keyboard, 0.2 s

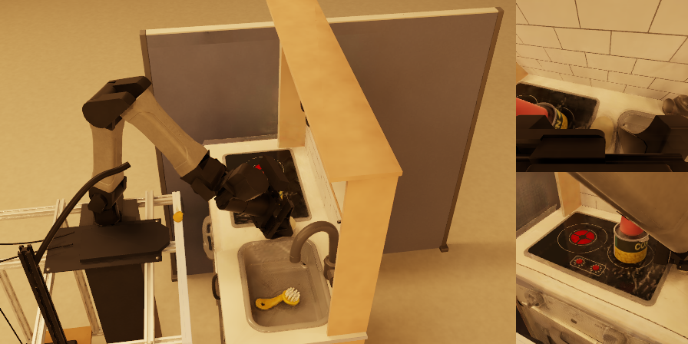R 56 986 959, 79 52 32, 37 1 -93, 66. Camera 1074, 0 65 76, 100 0 0

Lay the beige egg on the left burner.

> f1 s2 x40
